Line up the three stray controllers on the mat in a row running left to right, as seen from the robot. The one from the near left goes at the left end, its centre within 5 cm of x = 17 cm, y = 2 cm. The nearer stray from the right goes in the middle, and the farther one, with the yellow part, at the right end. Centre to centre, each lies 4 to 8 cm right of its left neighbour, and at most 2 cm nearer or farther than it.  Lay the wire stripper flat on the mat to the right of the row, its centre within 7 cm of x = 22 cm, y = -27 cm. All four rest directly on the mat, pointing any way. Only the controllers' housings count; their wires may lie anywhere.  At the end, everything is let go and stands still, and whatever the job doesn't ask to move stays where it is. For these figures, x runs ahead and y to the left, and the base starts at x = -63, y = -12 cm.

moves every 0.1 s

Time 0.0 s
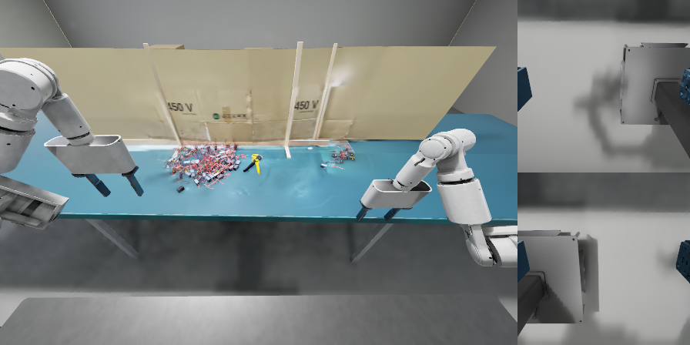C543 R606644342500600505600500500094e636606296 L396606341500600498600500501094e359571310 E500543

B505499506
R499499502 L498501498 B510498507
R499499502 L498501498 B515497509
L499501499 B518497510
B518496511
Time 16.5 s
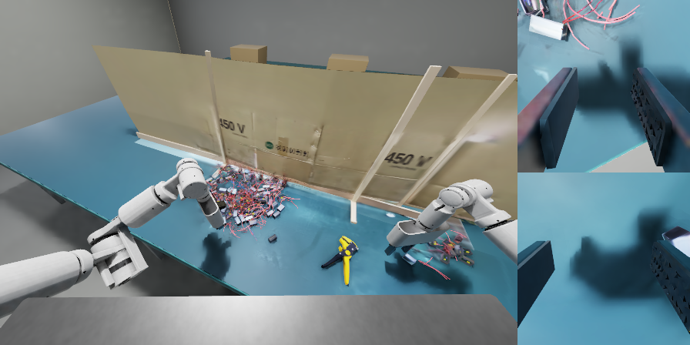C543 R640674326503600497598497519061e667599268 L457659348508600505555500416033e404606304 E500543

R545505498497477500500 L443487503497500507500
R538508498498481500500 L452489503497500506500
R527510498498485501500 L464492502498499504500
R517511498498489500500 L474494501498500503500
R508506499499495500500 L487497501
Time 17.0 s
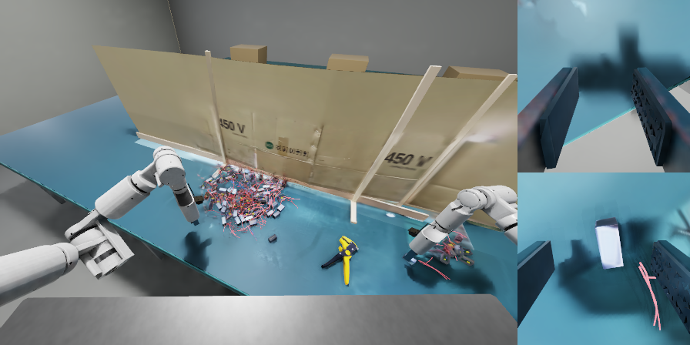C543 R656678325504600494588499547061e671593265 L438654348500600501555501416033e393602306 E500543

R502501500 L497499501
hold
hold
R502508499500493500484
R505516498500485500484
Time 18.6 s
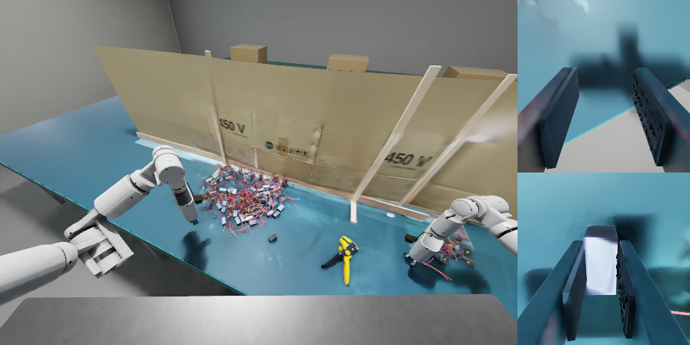C543 R658686324505600494579500561016e670596264 L437654349500600501555501416033e393602306 E500543

R500478500
R501479500
R501482500
R500490500
R500497501
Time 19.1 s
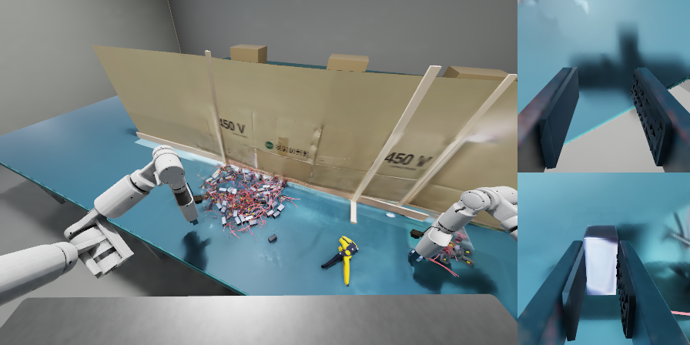C543 R658677324505600494579499561016e672592265 L437654349500600501555501416033e393602306 E500543

hold
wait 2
R488500501500502500490
R476500503500504500490
R461500505500506500490
R451500507500508500490
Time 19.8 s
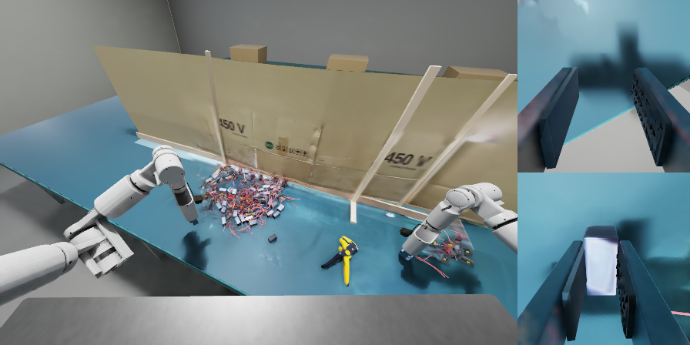C543 R648677325505600494584499555016e669596267 L437654349500600501555501416033e393602306 E500543

R443499509500508500490
R438499509500510500490
R436499509500510501490
R436499509500509501490
R436499509500510500490
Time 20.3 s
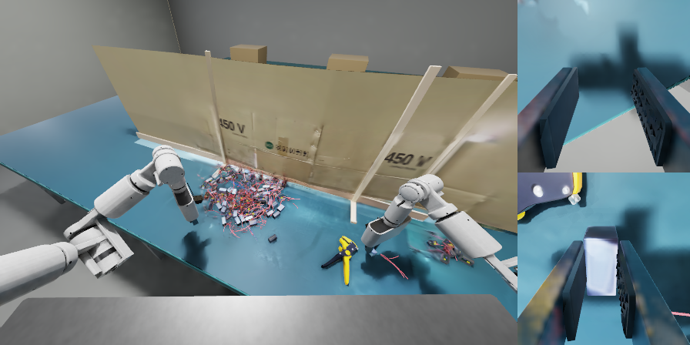C543 R612677330503600493593499536016e648609282 L437654349500600501555501416033e393602306 E500543

R436499509500510500490
R436499509500509500490
R436499509500510500490
R436499509500510500490
R435499508500510501490
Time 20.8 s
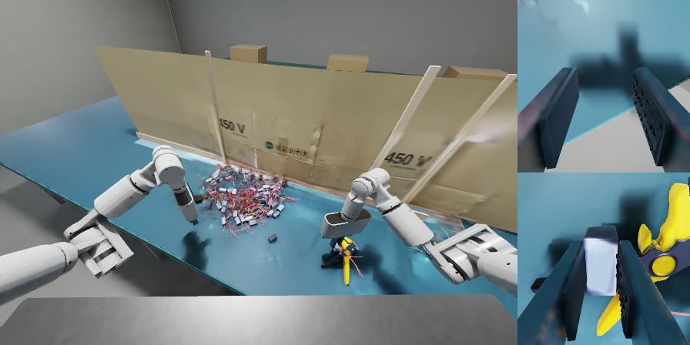C543 R578677334502600492599499516016e620615293 L437654349500600501555501416033e393602306 E500543

R435499508500510501490
R436499508500510500490
R436499509501510500490
R437500509501510500490
R442506506500508500490
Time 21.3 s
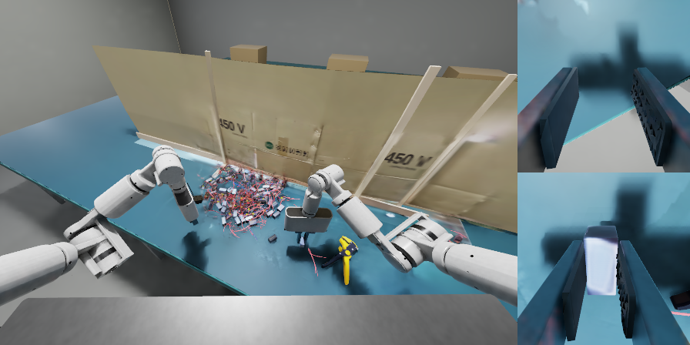C543 R544678338501600492600499495016e592612298 L437654349500600501555501416033e393602306 E500543

R449511506500507501490
R467518504500504501490
R484523502
R495519501
R499512500
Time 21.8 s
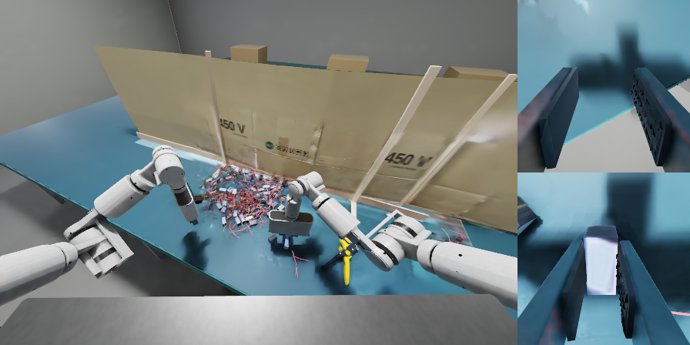C543 R532686340500600492600499490016e580609298 L437654349500600501555501416033e393602306 E500543

R500506500500500500518
R500502500500500500518
R500501500500500500512
hold
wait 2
R500488500
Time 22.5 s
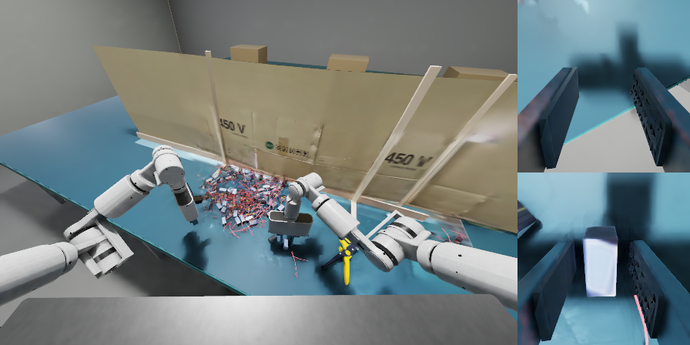C543 R532687340500600493600499490033e581609298 L437654349500600501555501416033e393602306 E500543

R500476500
R517471500500496500500
R533469500500492500500
R550482500501488500508
R562494500501484500508
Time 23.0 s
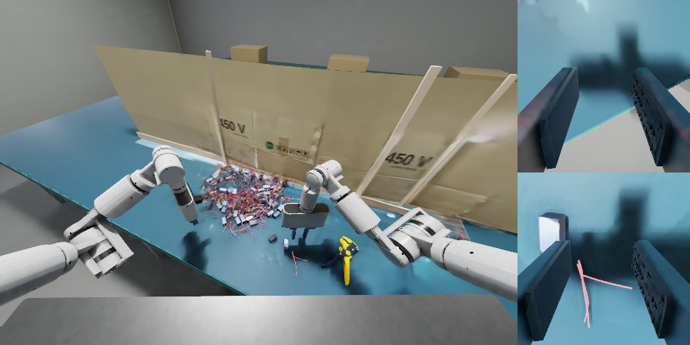C543 R544674341500600494600501503038e591610300 L437654349500600501555501416033e393602306 E500543

R567500499500484500508
R566501499500485500506
R567501500501485500507
R565500500501484500505
R566500499500485500507
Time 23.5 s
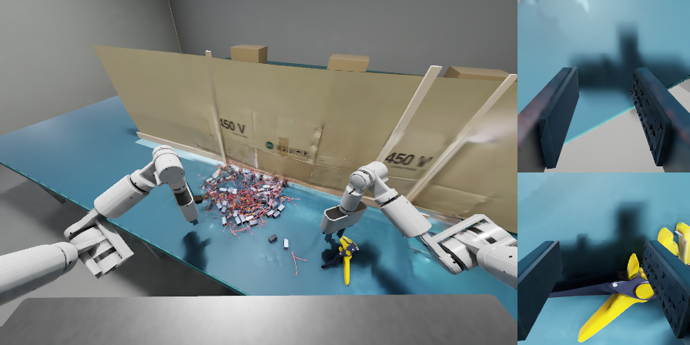C543 R580674340502600495594500535051e622611297 L437654349500600501555501416033e393602306 E500543

R565501499500485500505
R566501499501484500500
R566500499501484500500
R565500499500485500500
R565500499500485500500
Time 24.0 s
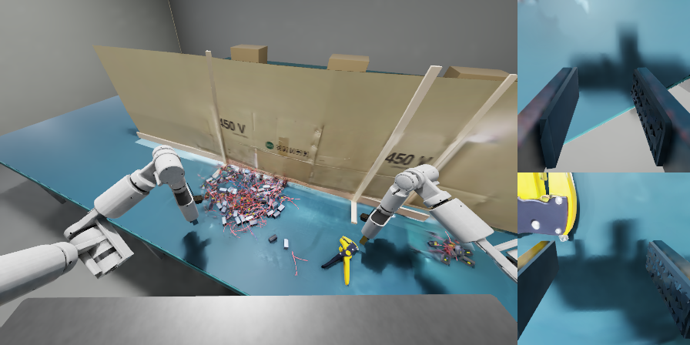C543 R618674340503600496575500566056e650602286 L437654349500600501555501416033e393602306 E500543

R566500499501485500500
R565500499501485500500
R565499499500485500500
R565499499500485500500
R565500499501485500500
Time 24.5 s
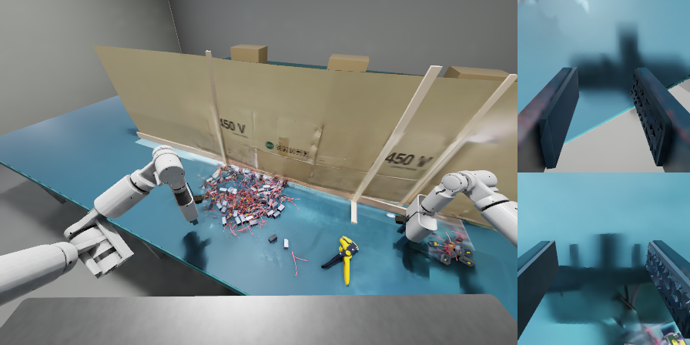C543 R653674341503600498550500586056e666592277 L437654349500600501555501416033e393602306 E500543

R565500499501485501500
R563500499500486501500
R561500500500486500500
R552504500501488500500
R543507500501490500500
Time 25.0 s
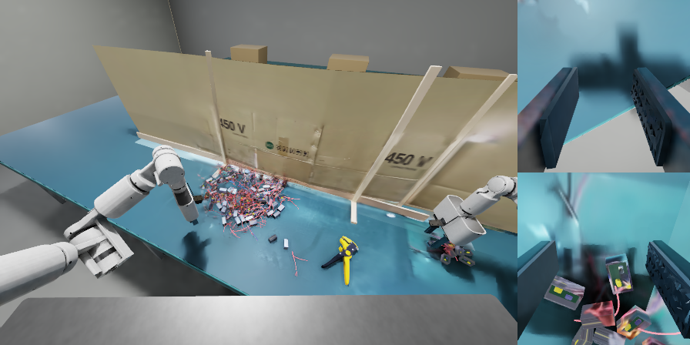C543 R685676340502600499524501597056e670587275 L437654349500600501555501416033e393602306 E500543

R531510500500492500500
R519512501500495500500
R508507500
R501501500
R500500500
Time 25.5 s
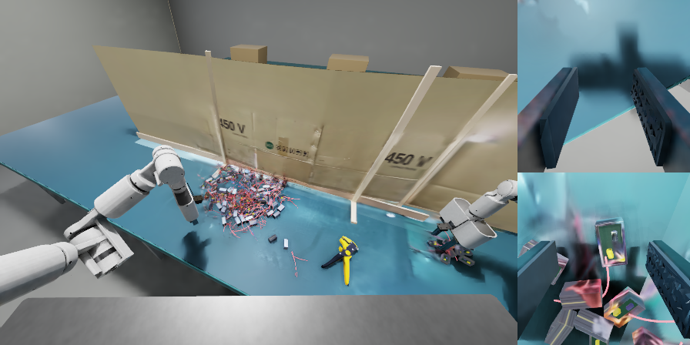C543 R693679340503600499518501598056e668587278 L437654349500600501555501416033e393602306 E500543

hold
hold
R503508503501493498492
R505515506502486496492
R503517504501490497490
R501517501500495499492
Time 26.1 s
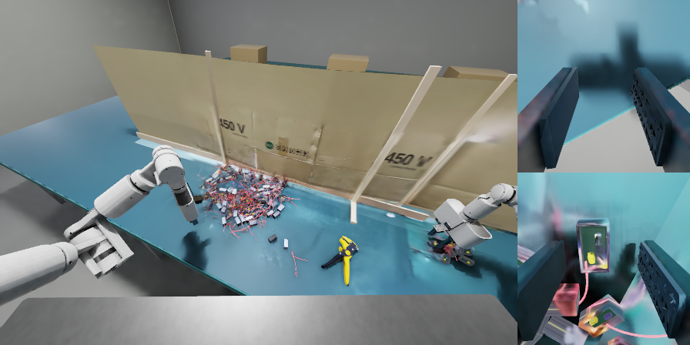C543 R694683343506600502505498600045e667589279 L437654349500600501555501416033e393602306 E500543

R500513500
R500509500
R500505500500500500460
R500502500500500500460
R500501500500500500469
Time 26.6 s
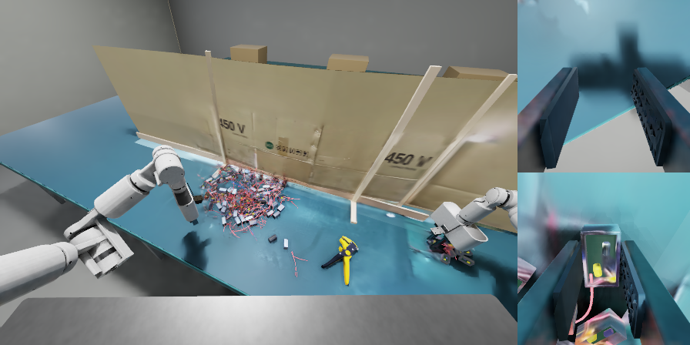C543 R694687342506600502503498600022e665590280 L437654349500600501555501416033e393602306 E500543

R500500500500500500479
R500495500500500499479
R500492500500500499479
R501485499
R500478500
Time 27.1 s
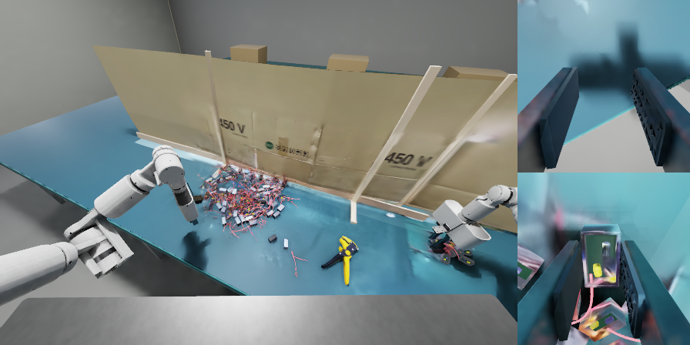C543 R694684342507600501503498600022e667589278 L437654349500600501555501416033e393602306 E500543

R500479500
R501482500
R501490499
R501498499
hold
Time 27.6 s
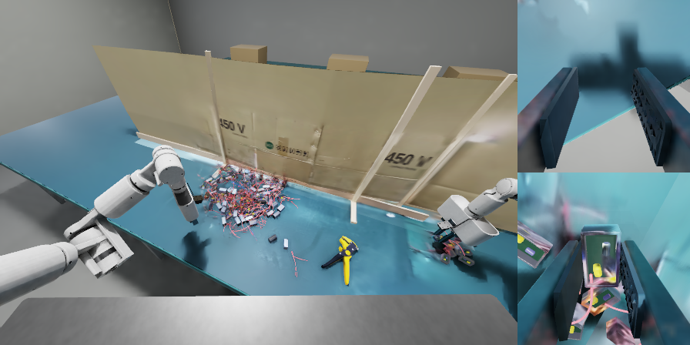C543 R694677342507600502503498600022e669586277 L437654349500600501555501416033e393602306 E500543

hold
R487500500500498501490
R474499499
R459500497500496500490
R448500497500494500490
R441501495499494500490
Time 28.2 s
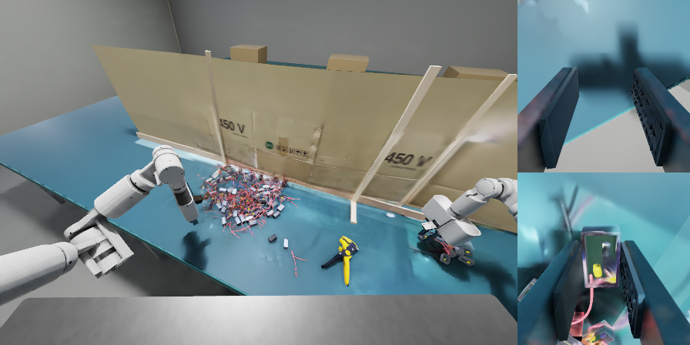C543 R674676342506600503496497600022e670588273 L437654349500600501555501416033e393602306 E500543

R436500496499494500490
R435500496499494500490
R436500496499494500490
R435500497500493500490
R434500498500493500490
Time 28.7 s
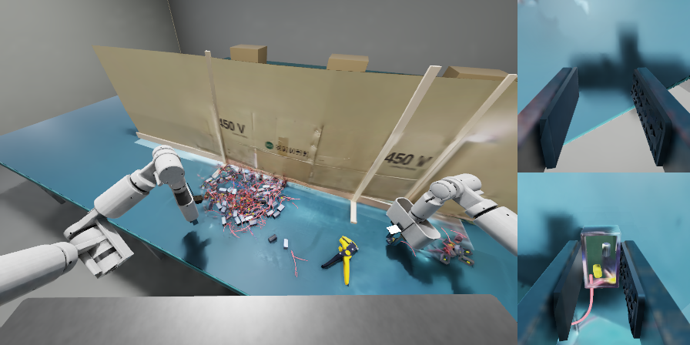C543 R638677339506600502485499599022e663595277 L437654349500600501555501416033e393602306 E500543

R434500498500494500490
R433500498500494500490
R434499497499493500490
R434499497499493501490
R433499498500494501490
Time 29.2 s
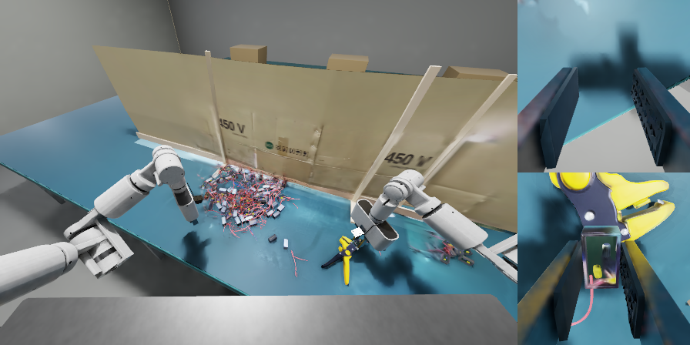C543 R602677337505600501474500597022e645604288 L437654349500600501555501416033e393602306 E500543

R433499498500494500490
R433499497500493500490
R432499497500493501490
R433500498500494501490
R433500498500494500490
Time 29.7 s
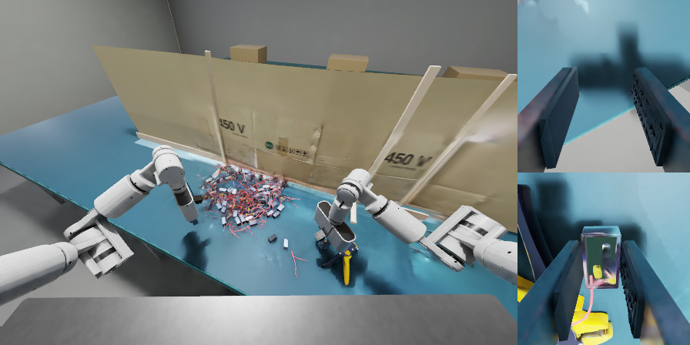C543 R569677335504600502464500593022e622609298 L437654349500600501555501416033e393602306 E500543

R439505497500494500490
R444510497500495500490
R463518498
R480525499
R493521500
